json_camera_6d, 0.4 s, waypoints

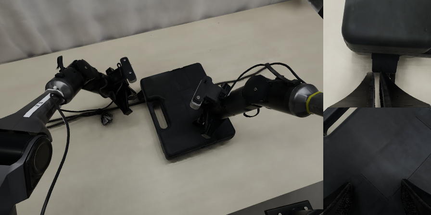R 115 20 647, -41 23 88, 42 -81 41, 54. L -93 -40 725, 49 18 85, 42 81 -41, 6. Camera 656, 0 -47 -89
{"right": {"position": [0.115, 0.020, 0.647], "rotation": [-0.806, -0.543, -0.236, 0.422, -0.807, 0.413], "gripper": 0.054}, "left": {"position": [-0.093, -0.040, 0.725], "rotation": [0.766, -0.554, -0.326, 0.416, 0.813, -0.407], "gripper": 0.006}}

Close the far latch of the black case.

{"right": {"position": [0.116, 0.049, 0.655], "rotation": [-0.829, -0.530, -0.181, 0.401, -0.787, 0.469], "gripper": 0.054}, "left": {"position": [-0.077, -0.028, 0.738], "rotation": [0.768, -0.555, -0.321, 0.403, 0.807, -0.431], "gripper": 0.005}}
